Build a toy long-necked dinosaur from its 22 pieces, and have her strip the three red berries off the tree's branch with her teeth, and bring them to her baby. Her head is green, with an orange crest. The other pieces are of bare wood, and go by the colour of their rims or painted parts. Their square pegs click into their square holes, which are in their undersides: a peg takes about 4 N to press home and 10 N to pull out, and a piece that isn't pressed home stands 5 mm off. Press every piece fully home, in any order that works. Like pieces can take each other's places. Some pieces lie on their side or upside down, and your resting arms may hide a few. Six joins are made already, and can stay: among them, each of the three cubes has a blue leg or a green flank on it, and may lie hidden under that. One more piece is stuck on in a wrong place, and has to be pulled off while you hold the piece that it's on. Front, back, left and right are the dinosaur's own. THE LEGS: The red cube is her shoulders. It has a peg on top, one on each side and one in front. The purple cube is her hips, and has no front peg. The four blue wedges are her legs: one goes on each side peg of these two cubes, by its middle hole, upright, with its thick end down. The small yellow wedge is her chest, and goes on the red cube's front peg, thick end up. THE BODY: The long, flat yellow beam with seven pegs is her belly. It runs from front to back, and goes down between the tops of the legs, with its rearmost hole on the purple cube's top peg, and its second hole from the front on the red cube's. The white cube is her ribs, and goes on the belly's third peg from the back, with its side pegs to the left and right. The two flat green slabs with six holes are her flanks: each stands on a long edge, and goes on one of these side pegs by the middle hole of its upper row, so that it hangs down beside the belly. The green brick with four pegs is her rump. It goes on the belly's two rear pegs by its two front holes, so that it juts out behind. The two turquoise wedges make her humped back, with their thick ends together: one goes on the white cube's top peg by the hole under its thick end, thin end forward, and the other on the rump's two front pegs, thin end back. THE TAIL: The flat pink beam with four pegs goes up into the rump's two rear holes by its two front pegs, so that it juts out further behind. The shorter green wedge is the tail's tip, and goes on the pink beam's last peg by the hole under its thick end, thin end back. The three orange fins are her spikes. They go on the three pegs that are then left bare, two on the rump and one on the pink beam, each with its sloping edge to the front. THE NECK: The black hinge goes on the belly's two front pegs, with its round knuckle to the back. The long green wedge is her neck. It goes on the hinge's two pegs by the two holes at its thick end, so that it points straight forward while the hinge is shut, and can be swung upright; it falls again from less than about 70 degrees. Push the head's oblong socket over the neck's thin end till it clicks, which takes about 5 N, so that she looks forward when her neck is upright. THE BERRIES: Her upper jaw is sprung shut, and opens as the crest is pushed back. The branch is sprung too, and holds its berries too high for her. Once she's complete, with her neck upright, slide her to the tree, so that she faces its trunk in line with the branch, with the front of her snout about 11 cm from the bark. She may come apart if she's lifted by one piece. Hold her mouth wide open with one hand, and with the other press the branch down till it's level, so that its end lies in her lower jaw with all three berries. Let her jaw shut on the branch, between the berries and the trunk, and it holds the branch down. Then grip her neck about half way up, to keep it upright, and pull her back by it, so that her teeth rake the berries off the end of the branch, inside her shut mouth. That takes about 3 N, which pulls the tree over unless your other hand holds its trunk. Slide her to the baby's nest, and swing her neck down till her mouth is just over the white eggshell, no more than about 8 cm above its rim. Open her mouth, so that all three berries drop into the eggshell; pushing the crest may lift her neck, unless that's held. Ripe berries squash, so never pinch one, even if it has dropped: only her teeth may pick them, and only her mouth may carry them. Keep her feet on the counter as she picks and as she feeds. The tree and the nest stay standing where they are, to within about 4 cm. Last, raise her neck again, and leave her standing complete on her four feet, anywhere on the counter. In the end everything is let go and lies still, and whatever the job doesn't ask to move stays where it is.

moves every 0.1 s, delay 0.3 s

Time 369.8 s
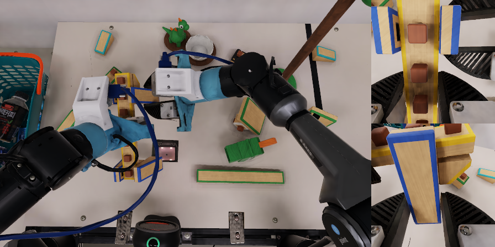C573 R478637307421561508493480598033 L471639292515589542599484499032

R482451489499500512490 L487537479487500511490
R482451489499500512490 L487537479487500511490
R482451489498500512490 L487537479487501511490
R482451489498500512490 L487537479487501511490
R482451489498500512490 L487537479487501511490
R482451489498500512490 L487537479487500511490
R482451489498500512490 L487537479487501511490
R483455489498499511490 L487537479487501511490
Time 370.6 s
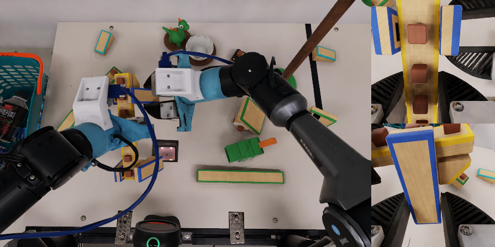C573 R478637307421561508493479598034 L471640292515590542599484499032

R485464489497499510464 L488537479487501511490
R486470489496500509463 L488537478487501511490
R487471489496500509463 L488537478487502511490
R487472489496500508490 L489536479487502511490
R487472489496500508490 L489536479487502511490
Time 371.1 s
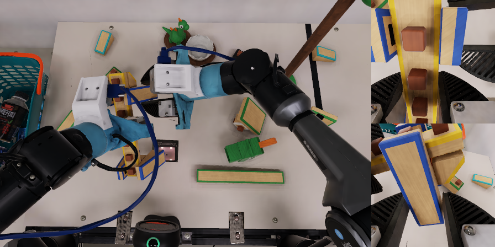C573 R477633307420559509494477597038 L471640292515590542599484500033

R487473489496500508490 L489537479487502511490
R487473489496500508490 L489536479487502510490
R487473489496500508490 L489536479487502510490
R487473489496500508490 L489536479487502511490
R487473489496500508490 L489536479487502511490
R488475490496500508490 L489537479487502511490
R488476490496499508490 L489537479487502510490
R488476490497499507490 L489537479487502510490
R488476490497499507490 L489537479487502511490
